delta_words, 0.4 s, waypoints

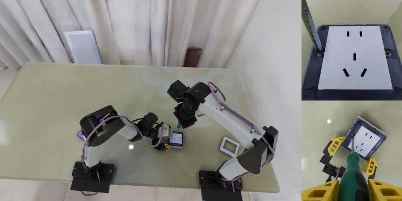R 142 692 325, -4 100 5, 46 7 -89, 28. L 102 871 308, 85 52 -9, -10 -2 -100, 86. Camera 895, 0 84 54, 100 0 0

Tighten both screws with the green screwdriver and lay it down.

R up 14 near 2 ccw 1 close 28 L right 0 close 6
